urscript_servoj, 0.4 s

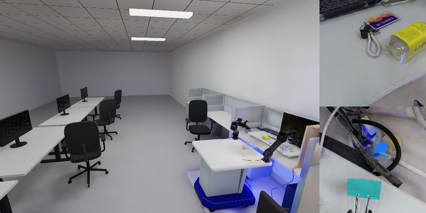R joints 17 146 144 -69 39 70, 564 -258 108, 39 -53 -75, -86 -51 -9, 12. L joints 41 33 25 -30 62 34, 232 310 189, 87 -39 -31, -40 -91 0, 87. Camera -1530 -1746 1122, 14 96 -24, 99 -14 0
servoj([0.2965, 2.5412, 2.5173, -1.2042, 0.6734, 1.2304]) # right
rq_move(220) # right
servoj([0.7179, 0.5673, 0.4396, -0.5262, 1.0760, 0.5996]) # left
rq_move(3) # left

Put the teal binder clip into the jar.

servoj([0.3075, 2.3534, 2.4512, -1.2690, 0.5352, 1.0594]) # right
rq_move(232) # right
rq_move(0) # left
